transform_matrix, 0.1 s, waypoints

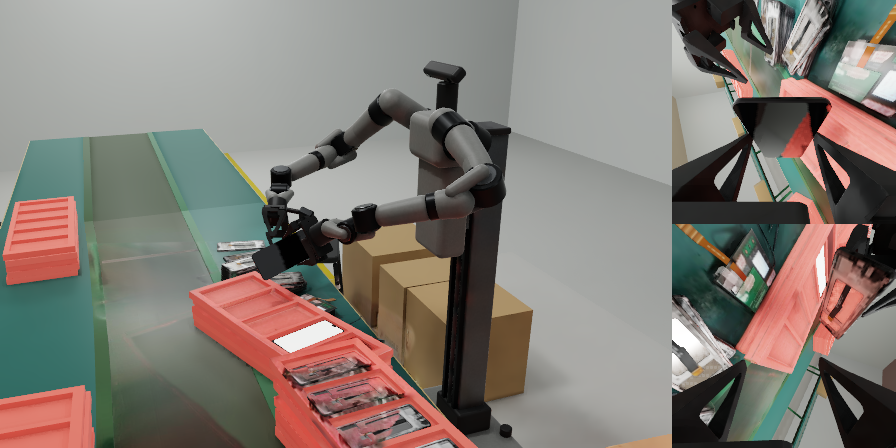R 491 -40 180, 30 74 -61, 22 57 80, 88. L 479 114 213, 50 -64 -58, -33 49 -81, 76. Camera 929 1630 860, -33 -88 -34, -94 35 0
right matrix: -0.927 0.221 0.302 0.491 0.374 0.565 0.736 -0.040 -0.008 0.795 -0.607 0.180; gripper: 0.088
left matrix: -0.804 -0.326 0.497 0.479 -0.593 0.486 -0.641 0.114 -0.033 -0.811 -0.584 0.213; gripper: 0.076

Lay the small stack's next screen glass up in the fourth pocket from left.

right matrix: -0.923 0.167 0.347 0.487 0.309 0.860 0.406 -0.065 -0.231 0.481 -0.846 0.152; gripper: 0.090
left matrix: -0.806 -0.324 0.496 0.495 -0.528 0.772 -0.354 0.165 -0.268 -0.547 -0.793 0.210; gripper: 0.060
